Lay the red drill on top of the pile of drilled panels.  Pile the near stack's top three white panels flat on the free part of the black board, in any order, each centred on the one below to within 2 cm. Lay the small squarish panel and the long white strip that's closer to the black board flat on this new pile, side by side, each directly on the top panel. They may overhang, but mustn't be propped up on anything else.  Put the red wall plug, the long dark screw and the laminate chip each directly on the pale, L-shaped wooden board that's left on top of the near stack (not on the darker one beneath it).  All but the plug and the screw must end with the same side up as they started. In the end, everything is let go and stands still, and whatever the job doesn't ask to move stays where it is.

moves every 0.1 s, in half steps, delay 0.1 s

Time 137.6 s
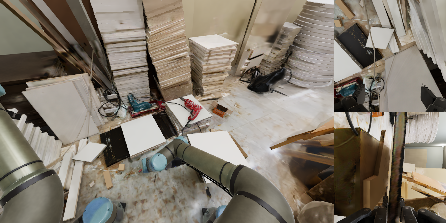C545 R549682338594521527520402506020 L330609344504589545400502506088

R504404502491500533490
R516402505491500537490
R523402508491500537490
R533404509489498537490
R537408509489500537490
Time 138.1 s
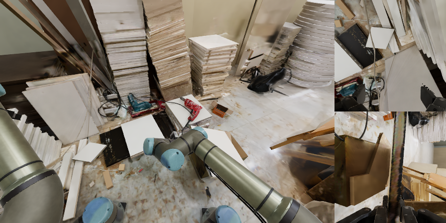C545 R551660339584548524547413513020 L330609344504589545400502506088

R545412512491500537490
R549412514490500539490
R557418517490500539490
R561418517488500539490
R571426518490500539490
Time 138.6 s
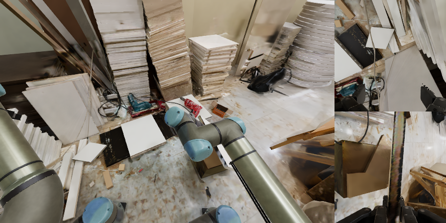C545 R562641342565574519571433520019 L330609344504589545400502506088

R574428521490500539490
R580436523490500539490
R582438523489500537490
R588448524491500537490
R592450526491500535490
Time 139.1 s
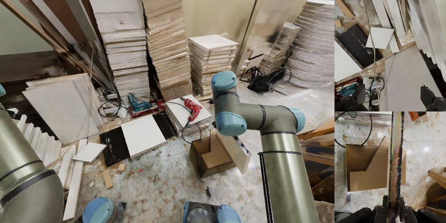C545 R579626347538592511588460525020 L330609344504589545400502506088

R590460526491500533490
R584466524491500531490
R551482513494502520490
R522490506497502508490
R500500500
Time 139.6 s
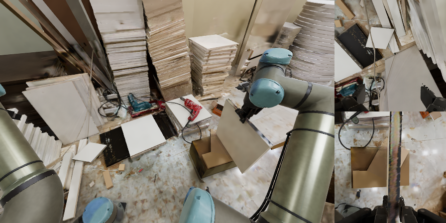C545 R596618351516599505595483527019 L330609344504589545400502506088

hold
hold
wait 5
R482498502500492500490
R465496505500482502490
R435492510500468504490
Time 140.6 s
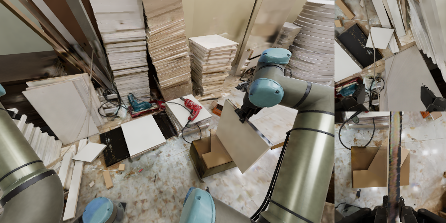C545 R595618352516599505594483529019 L330609344504589545400502506088

R419490513498462504490
R394490521498452504490
R385490524496446504490
R373490529497440506490
R373490531498442504490
